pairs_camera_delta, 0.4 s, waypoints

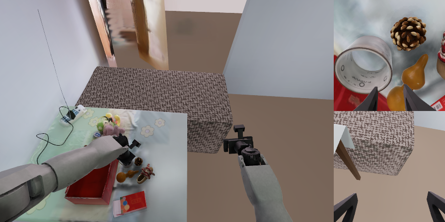R 350 151 858, 8 -18 98, 99 -10 -10, 89. L -227 288 936, -2 65 76, 78 49 -39, 32. Base. Camera 995, 0 -63 -78

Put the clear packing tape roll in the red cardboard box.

R: position x=+0 y=+0 z=+0 rotation rx=+0.0 ry=+0.1 rz=-0.1 | L: position x=+7 y=-10 z=+2 rotation rx=+0.3 ry=+0.5 rz=-0.4 grip=+1
